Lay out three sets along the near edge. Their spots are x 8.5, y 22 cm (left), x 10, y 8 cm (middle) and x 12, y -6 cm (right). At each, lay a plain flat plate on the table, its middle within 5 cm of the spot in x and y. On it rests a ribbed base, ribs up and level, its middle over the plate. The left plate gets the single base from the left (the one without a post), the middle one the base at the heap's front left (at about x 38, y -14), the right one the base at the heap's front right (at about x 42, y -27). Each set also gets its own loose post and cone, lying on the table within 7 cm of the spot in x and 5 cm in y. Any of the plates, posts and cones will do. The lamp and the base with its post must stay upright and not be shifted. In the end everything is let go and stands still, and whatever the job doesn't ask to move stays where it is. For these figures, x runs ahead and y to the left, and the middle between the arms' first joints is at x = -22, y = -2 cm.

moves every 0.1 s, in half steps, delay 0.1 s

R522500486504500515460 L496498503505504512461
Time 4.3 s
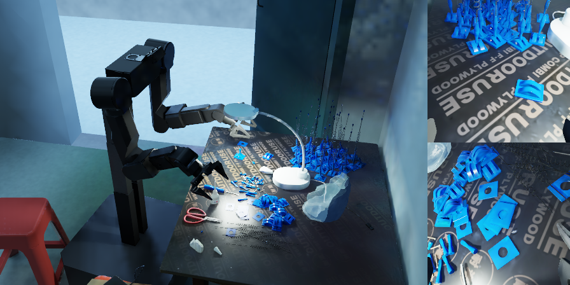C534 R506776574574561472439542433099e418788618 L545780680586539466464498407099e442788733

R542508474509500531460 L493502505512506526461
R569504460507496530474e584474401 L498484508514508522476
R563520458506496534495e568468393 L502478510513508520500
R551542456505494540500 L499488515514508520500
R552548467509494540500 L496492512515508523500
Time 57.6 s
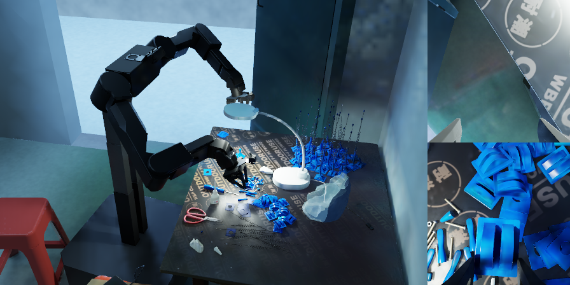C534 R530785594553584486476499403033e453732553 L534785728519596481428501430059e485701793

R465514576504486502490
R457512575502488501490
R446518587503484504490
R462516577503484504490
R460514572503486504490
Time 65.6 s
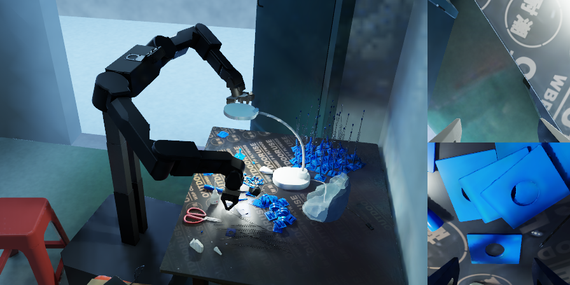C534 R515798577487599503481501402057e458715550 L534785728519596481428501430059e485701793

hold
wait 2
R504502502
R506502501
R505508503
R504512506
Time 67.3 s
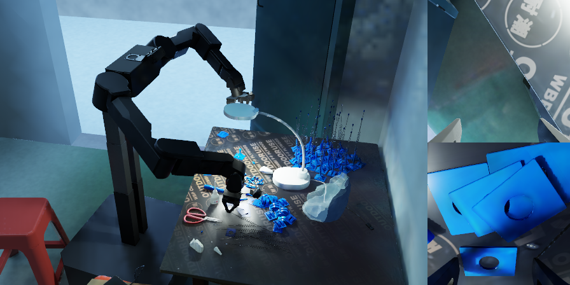C534 R516800576487599502481500402057e460714551 L534785728519596481428501430059e485701793

R501504507
R500502504
hold
hold
R499500502500500500471
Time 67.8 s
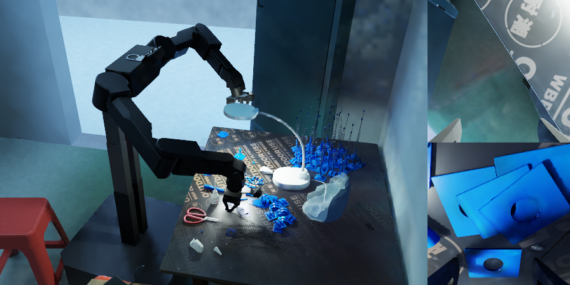C534 R516800577487599503481500402057e460714552 L534785728519596481428501430059e485701793

R499500502500500500471
R499500502500500500484
hold
hold
hold
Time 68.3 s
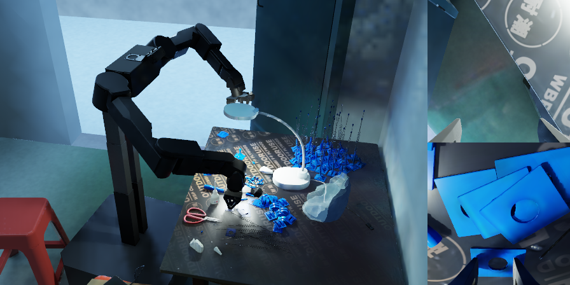C534 R517800576487599502481500402027e460713552 L534785728519596481428501430059e485701793

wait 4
R500496500
R498492499
R500488500
R500486500
R498490499
R499492497
R500492496
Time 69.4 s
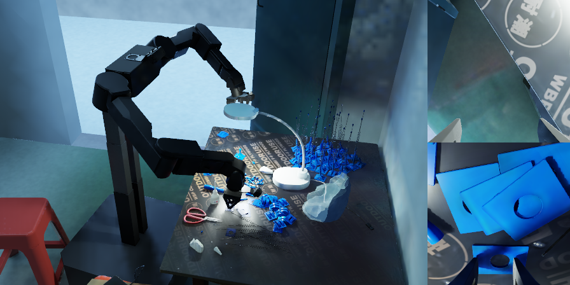C534 R516799577486599502481500402027e460713552 L534785728519596481428501430059e485701793

R500492496
R500492496
R500492496
R502494496
R501496498
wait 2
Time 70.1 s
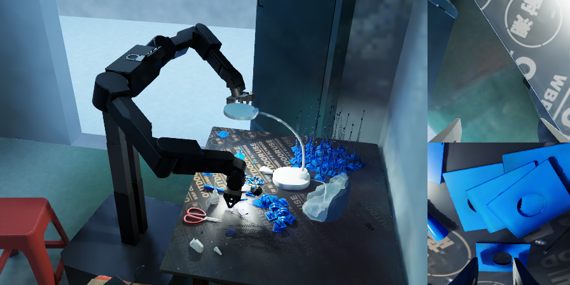C534 R516799578487599503482500402027e460713552 L534785728519596481428501430059e485701793

R496498494500500500529
R493498488500500500529
R493500488500500500516
R493504488
R495510491
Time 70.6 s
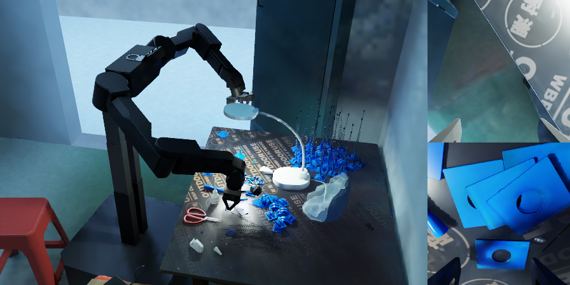C534 R516798577487599503482501402055e460713551 L534785728519596481428501430059e485701793

R495512491
R495514491e505496503
R495512491e507494504
R499508488
R504504491
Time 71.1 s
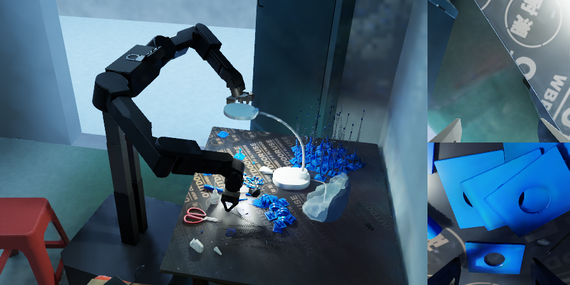C534 R515800578486599503483501401055e460712551 L534785728519596481428501430059e485701793

R502506492
R500506491
R500506491
R500506491
R500506491
R500506491
R498504495
hold
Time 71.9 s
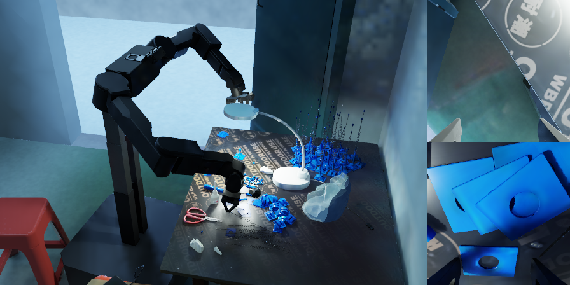C534 R515800576487599503482500402055e460712551 L534785728519596481428501430059e485701793

hold
hold
R501500498500500500482
R501500498500500500482
R500500500500500500491
hold
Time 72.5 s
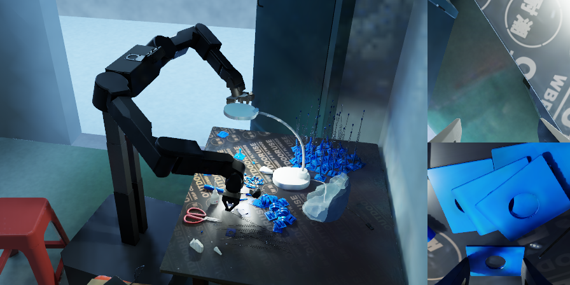C534 R515800576487599503482501402040e460712551 L534785728519596481428501430059e485701793

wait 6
R500496500
R500494500
R499488502
R501480503
R503464504
R502454501
R502456528
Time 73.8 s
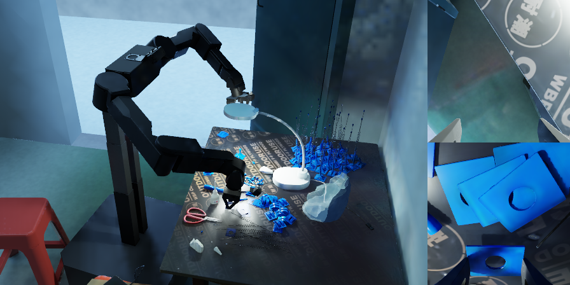C534 R516796577486599502483500402040e461710552 L534785728519596481428501430059e485701793

R505464554500496500500
R508468580503490499500
R501474589504488497500
R485480595505486498500e525488521
R473486591504488500500e522490520
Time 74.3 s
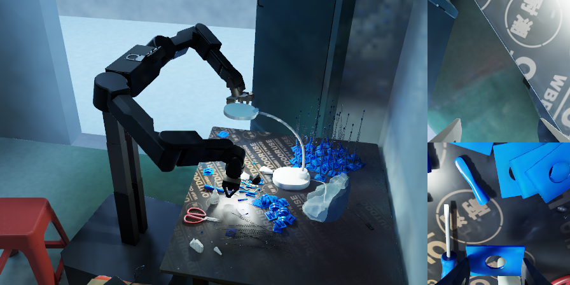C534 R514790589486599503482500402040e464707553 L534785728519596481428501430059e485701793

R484488559500488500500
R479492565503488499500
R469496567501492498500
R460496585504486502500
R473494569506488501500
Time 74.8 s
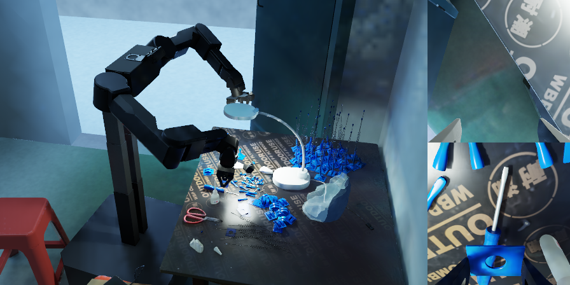C534 R509788602487599500486498401040e467707556 L534785728519596481428501430059e485701793

R472498566504490500500
R463504566502492501500
R458502591506486501500
R469498572506488501500
R472498566506490501500
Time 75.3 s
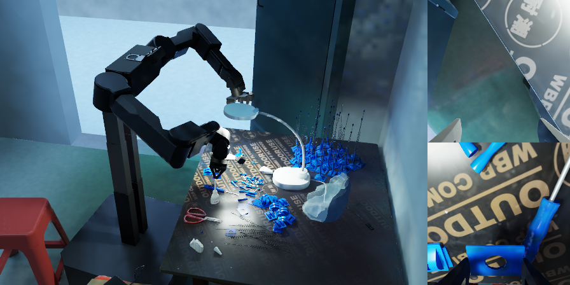C534 R501789615486599499492498400040e471710562 L534785728519596481428501430059e485701793

R473498569504494500500
R461500592506488501500
R469500572506488501500
R474498567506490501500
R475498568504494500500
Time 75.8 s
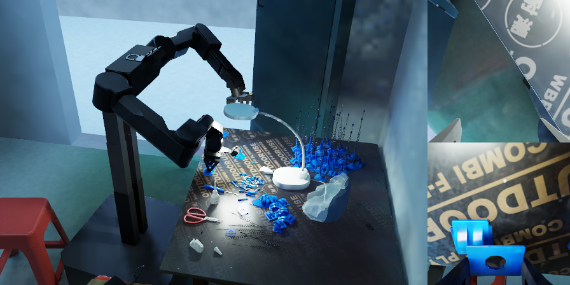C534 R496790626487599497494497400040e476715569 L534785728519596481428501430059e485701793

R467500591506490501500
R475498570506490501500
R481500566506490501500
R485500571504494500500
R480504595506490501500
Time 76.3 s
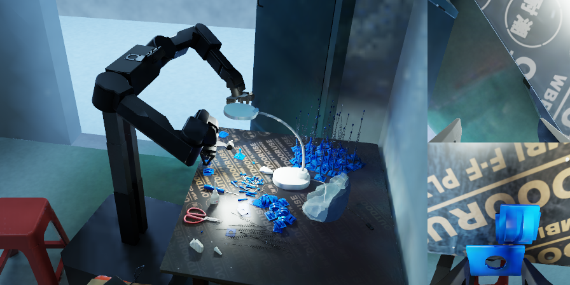C534 R491791641487599497499497400040e481720579 L534785728519596481428501430059e485701793

R486500569504494500500
R505500558503496499500
R521502566503496499500
R523506585503494499500
R511504559
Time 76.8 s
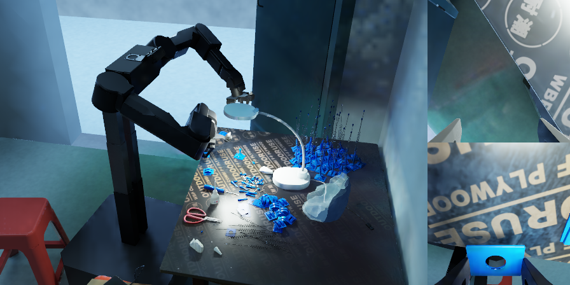C534 R492792658487599498505499400040e486723592 L534785728519596481428501430059e485701793

R525504539
R540504537502498501500
R549502537
R536500536498496499500
R531498522
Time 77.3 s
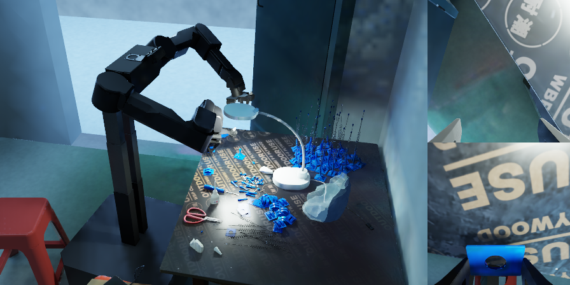C534 R498794667486599500508501400040e489723602 L534785728519596481428501430059e485701793

R520508510
R506516505
R500518504
R500516504
R496514507e494520504
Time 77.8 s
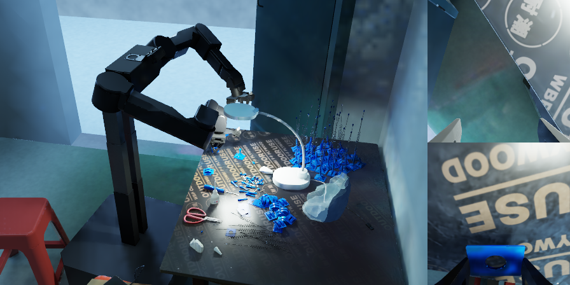C534 R501796667487599498507499400040e490723605 L534785728519596481428501430059e485701793

R496514507e494520504
R494514508
R499508506
R500506504
R497508505
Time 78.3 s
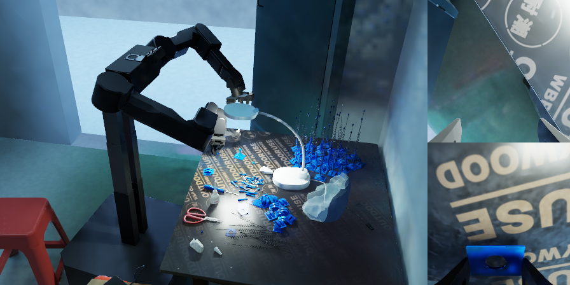C534 R501798667487599498507499400040e489725605 L534785728519596481428501430059e485701793

R497508505
R497504505
R498502504
R498502504
R497502505
R498502504
R498502504
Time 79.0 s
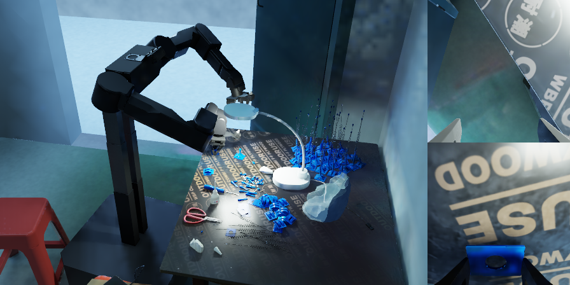C534 R501799668486599498507499400040e489726605 L534785728519596481428501430059e485701793

hold
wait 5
R499498502500500500513
R499498502500500500513
R500498500502500501509
hold
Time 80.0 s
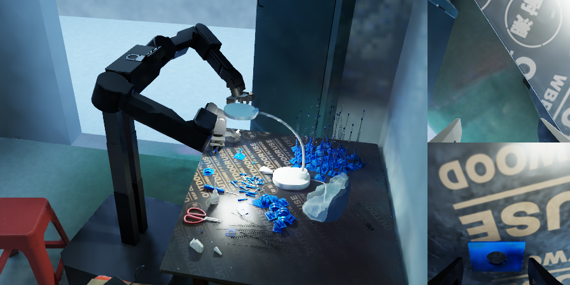C534 R501799668487599499508500400051e489726605 L534785728519596481428501430059e485701793

R501492498
R501486498
R504486469501500498500
R506488438501500494500
R506488416501502494500
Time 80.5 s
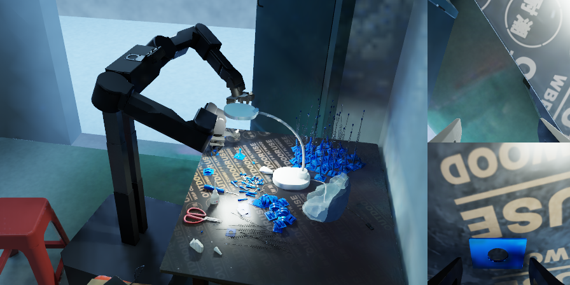C534 R500799666487599499510501400052e488726603 L534785728519596481428501430059e485701793

R510488434
R514486444500502496500
R518486442502500492500
R524484420502502492500
R519488434500504496500
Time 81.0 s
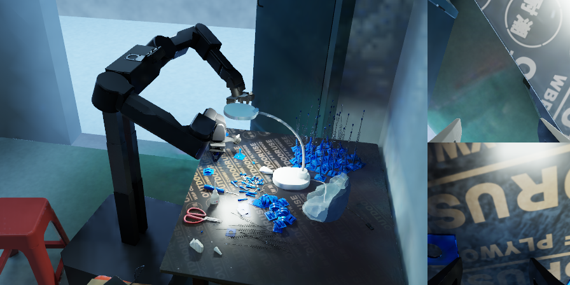C534 R502798650490600500508500400052e485723590 L534785728519596481428501430059e485701793

R522486442498504495500
R523486440501502494500
R527484422502504492500e468488433
R520488432498508495500e473494447
R517488444502508496500
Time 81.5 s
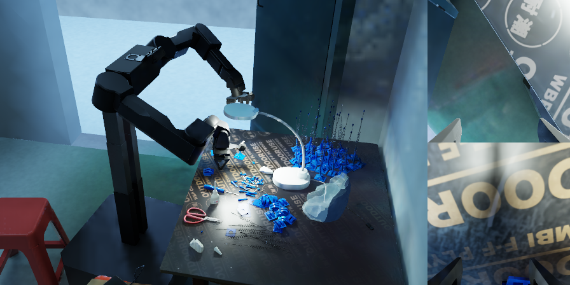C534 R508797635495600498505498400052e480720577 L534785728519596481428501430059e485701793

R523486444504504493500
R528486425502508492500
R522486433498510495500
R525482441499510493500
R530482435502510492500
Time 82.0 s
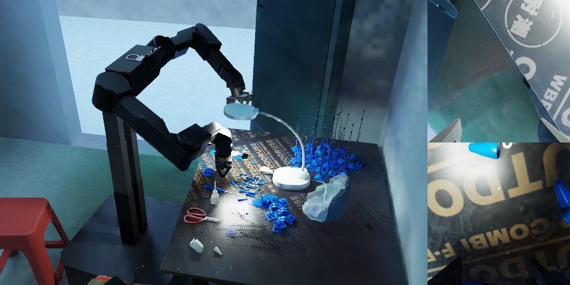C534 R510797626497600500504500400052e475719568 L534785728519596481428501430059e485701793

R535484410500514491500
R530486426496512494500
R527484435498512495500
R528484434500512491500
R530484412500516491500
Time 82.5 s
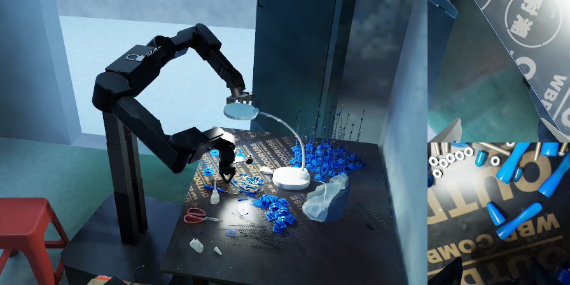C534 R515796613502600501499501400052e470716562 L534785728519596481428501430059e485701793

R523486427498514495500
R525482432499516493500e470496470
R527480431500514491500e467498468
R524486410500520491500
R509496427497516496500
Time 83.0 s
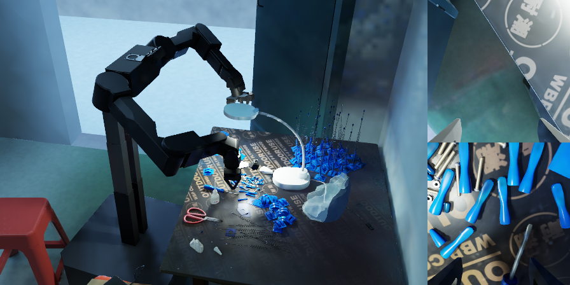C534 R521793597508600499489500401052e464715555 L534785728519596481428501430059e485701793

R507494436499516497500
R509492433501516494500
R509492409499522493500
R501494425499518497500
R494496444502516496500
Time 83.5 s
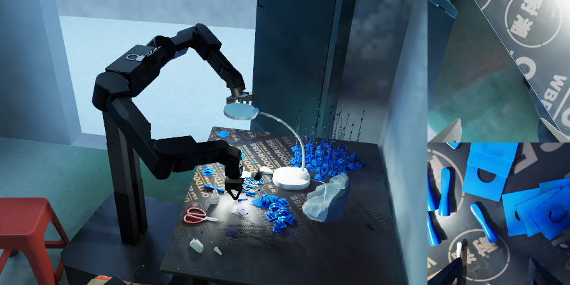C534 R523793582511599496478498402052e458714550 L534785728519596481428501430059e485701793

R490494453503516495500
R483496445502518496500
R484494452501514498500
R489494463501510498500
R492492471502508496500e476508486
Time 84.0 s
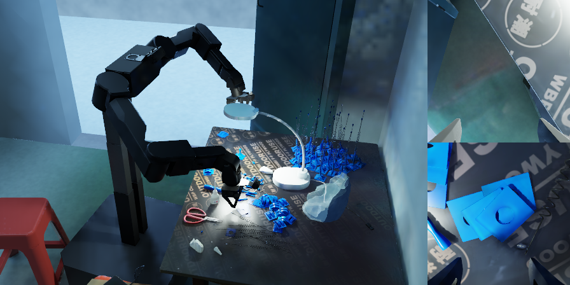C534 R521793574513599495470499405052e453715547 L534785728519596481428501430059e485701793

R491494473501508498500e476508486
R493502479501506498500
R497506487
R499508488
R498506486
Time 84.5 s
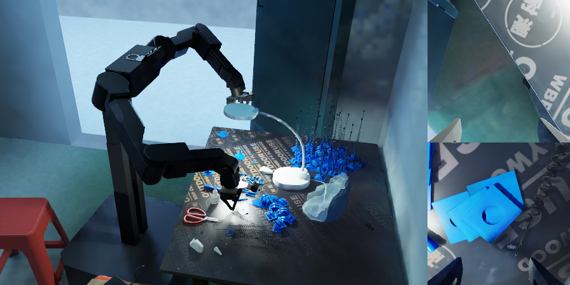C534 R520795572513599495467500406052e451717546 L534785728519596481428501430059e485701793

R502504487
R504498488
R503496490
R502494492
R502494492
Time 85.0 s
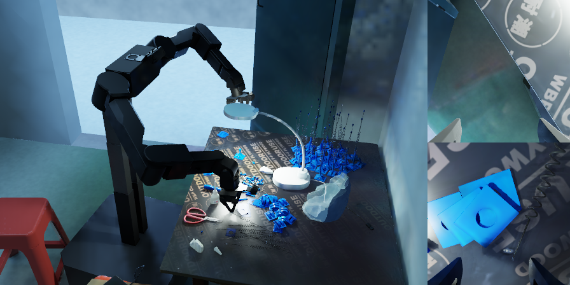C534 R519796571513599495467499406052e451717546 L534785728519596481428501430059e485701793

R502494492
R504494493
R502496492
R499498493
R499498493
R499498493
R498500495
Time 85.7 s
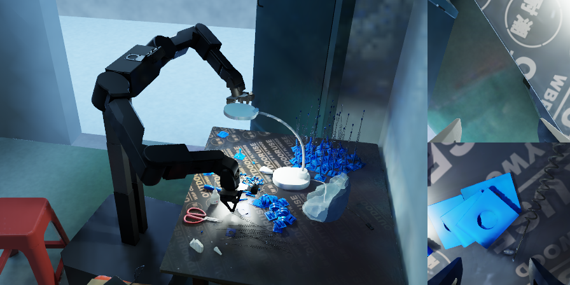C534 R520795571514599495466500406052e451717546 L534785728519596481428501430059e485701793

R500500496
R499500497
hold
hold
hold
